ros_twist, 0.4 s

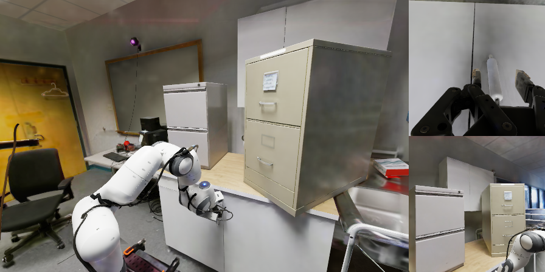R 657 -62 -233, 38 4 -93, -7 100 1, 49. Camera -168 -551 588, 81 54 -24, 54 -84 -5

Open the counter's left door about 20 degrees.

twist: {linear: {x: 0.007, y: 0.000, z: -0.006}, angular: {x: -0.01, y: 0.00, z: 0.00}}
gripper: {position: 0.009}
